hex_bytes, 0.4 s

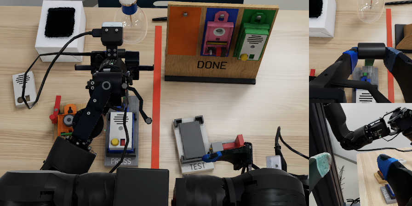R 91 723 191, -97 -22 11, 9 11 99, 65. L -84 816 501, 1 65 76, 100 -1 -1, 34. Camera 1012, 0 91 42, 100 0 0

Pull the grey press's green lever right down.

80080080080080080049C6E780968A80C78180CBE5
